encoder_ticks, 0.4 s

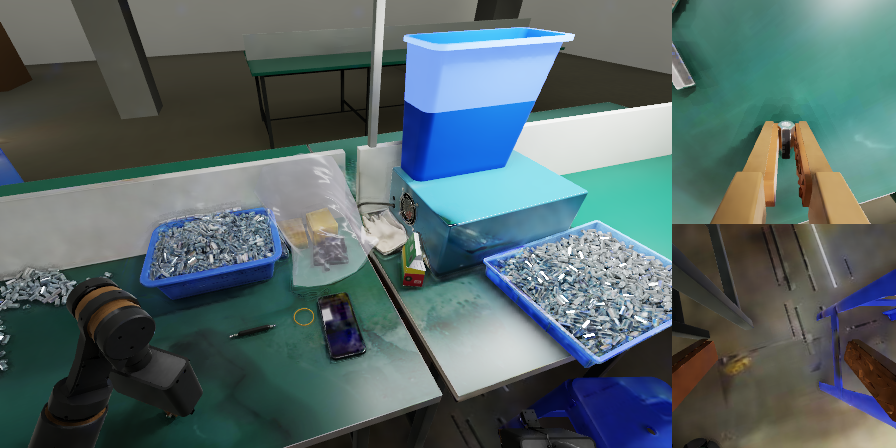R joints 117 -89 74 77 -9 -51 -158, 512 -420 -257, 52 -1 -85, -2 -100 0, 72. L joints -131 -102 125 -118 -1 140 -19, 476 283 19, -1 0 -100, -33 -95 0, 8. Base. Camera 224 -1 590, 80 -1 -60, -3 -100 -2
3382,1030,2892,2927,1941,1463,245,72,562,885,3475,704,2035,3640,1831,8,0,0,2048

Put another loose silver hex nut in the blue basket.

3382,1030,2892,2927,1941,1463,245,72,470,876,3436,758,2054,3604,1797,0,0,0,2048
